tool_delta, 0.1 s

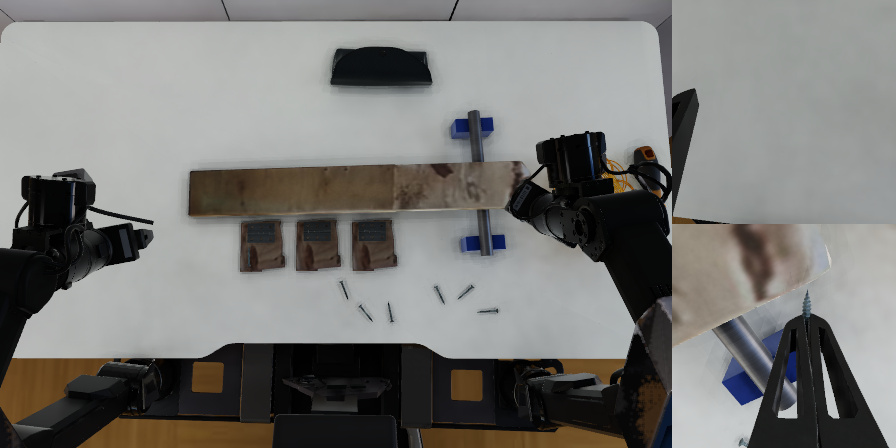R 293 743 128, 4 97 22, 87 7 -49, 4. L -324 720 79, -4 97 25, 98 0 18, 94. Camera 840, 0 99 14, 100 0 0

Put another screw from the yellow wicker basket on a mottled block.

R475472501504499494496 L500500500500500500501
